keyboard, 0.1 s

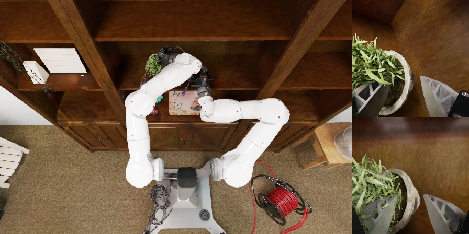R 125 811 782, -11 -8 99, 99 1 11, 41. L -106 771 846, -57 45 69, 36 -61 70, 40. Camera 1264, -1 87 49, 100 1 0

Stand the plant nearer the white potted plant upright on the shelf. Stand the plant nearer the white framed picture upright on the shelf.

R> x1 L> f1 x1
